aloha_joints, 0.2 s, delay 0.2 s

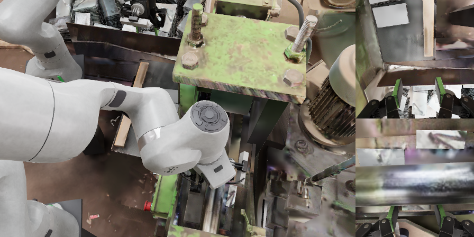R joints 7 -7 2 -146 1 139 29, 440 -234 168, 0 0 -100, -34 -94 0, 64. L joints -31 -34 28 -158 19 126 91, 352 282 226, 1 -1 -100, -95 32 -1, 59. Camera 347 -490 974, 7 48 -87, 99 -14 0
[-0.541, -0.594, 0.485, -2.756, 0.337, 2.197, 1.585, 0.68, 0.126, -0.122, 0.033, -2.549, 0.011, 2.423, 0.514, 0.73]

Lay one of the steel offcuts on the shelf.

[-0.536, -0.589, 0.485, -2.758, 0.341, 2.201, 1.580, 0.68, 0.125, -0.115, 0.032, -2.549, 0.011, 2.424, 0.511, 0.72]
